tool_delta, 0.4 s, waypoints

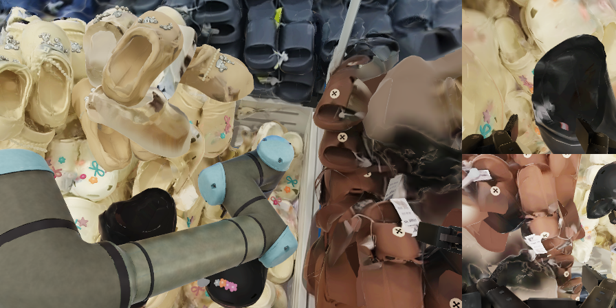R 343 599 216, 7 89 45, -98 -3 21, 88. L 12 990 399, -24 97 -10, 81 14 -57, 70. Camera 1952, 0 85 52, 100 0 0

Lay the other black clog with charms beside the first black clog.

L499501583498499502492
